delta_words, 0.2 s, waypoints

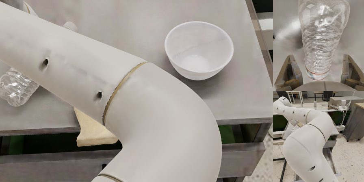R -180 616 529, 15 94 31, -90 0 44, 108. Camera 649, 0 81 59, 100 0 0

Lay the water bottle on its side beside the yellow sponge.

R right 1 down 3 away 1 tipaway 0 close 42
